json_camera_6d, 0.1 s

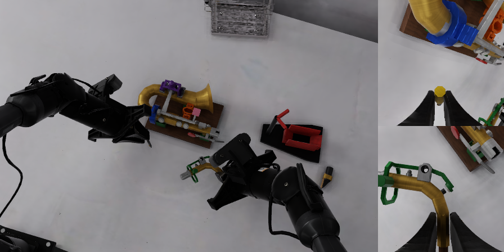R 72 99 822, -44 -1 90, 75 -55 36, 11. L -102 19 857, 61 34 71, 79 -33 -52, 9. Camera 899, 0 -34 -94
{"right": {"position": [0.072, 0.099, 0.822], "rotation": [-0.494, -0.832, -0.252, 0.752, -0.554, 0.358], "gripper": 0.011}, "left": {"position": [-0.102, 0.019, 0.857], "rotation": [-0.056, -0.881, 0.470, 0.789, -0.327, -0.520], "gripper": 0.009}}

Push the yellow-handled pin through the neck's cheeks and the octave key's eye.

{"right": {"position": [0.072, 0.099, 0.822], "rotation": [-0.494, -0.832, -0.253, 0.752, -0.555, 0.357], "gripper": 0.000}, "left": {"position": [-0.087, 0.020, 0.842], "rotation": [0.136, -0.929, 0.345, 0.780, -0.114, -0.616], "gripper": 0.000}}
